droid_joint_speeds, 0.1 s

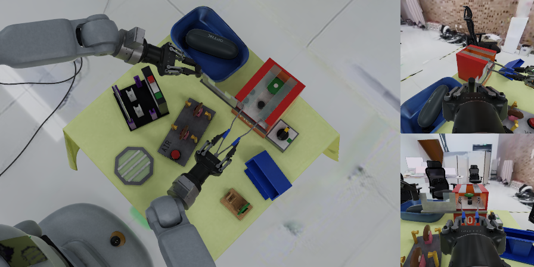R joints -2 57 -83 96 77 24 61, 621 -85 118, 96 10 -27, 10 -100 0, 45. L joints 0 -39 54 -76 -67 17 23, 681 113 181, 54 -66 -53, -77 -63 0, 19. Camera 361 -228 1448, 15 16 -98, 72 -69 0

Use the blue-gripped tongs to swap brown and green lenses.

[-0.13, -0.16, -0.06, 0.38, -0.32, 0.01, 0.34, 0.59, 0.00, 0.00, 0.00, 0.00, 0.00, 0.00, 0.00, 0.88]
